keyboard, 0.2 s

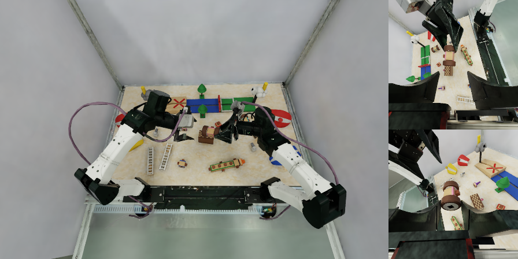R 80 698 379, -94 19 28, 33 38 87, 51. L -28 650 365, 89 45 -2, -15 24 -96, 75. Camera 972, -3 87 49, 100 4 0

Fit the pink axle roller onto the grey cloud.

R> a3 r4 s4 i2 q1 j1 x41
